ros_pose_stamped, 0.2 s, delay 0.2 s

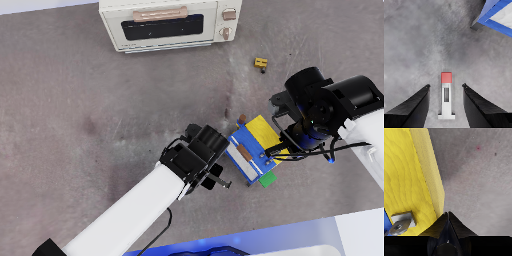R 300 -236 145, 0 0 -100, 25 -97 0, 0. L 306 -28 43, 20 -15 -97, -62 -79 0, 35. Camera 153 10 764, 34 -4 -94, -14 -99 0
right_pose: {position: {x: 0.3003, y: -0.2358, z: 0.1447}, orientation: {x: 0.992, y: 0.124, z: 0.001, w: 0.002}}
right_gripper: {position: 0.0000}
left_pose: {position: {x: 0.3062, y: -0.0276, z: 0.0433}, orientation: {x: 0.937, y: -0.325, z: 0.121, w: 0.040}}
left_gripper: {position: 0.0354}

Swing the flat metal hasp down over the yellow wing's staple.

right_pose: {position: {x: 0.2969, y: -0.2321, z: 0.1452}, orientation: {x: 0.991, y: 0.130, z: 0.001, w: 0.002}}
left_pose: {position: {x: 0.3062, y: -0.0274, z: 0.0431}, orientation: {x: 0.937, y: -0.325, z: 0.121, w: 0.040}}
left_gripper: {position: 0.0358}
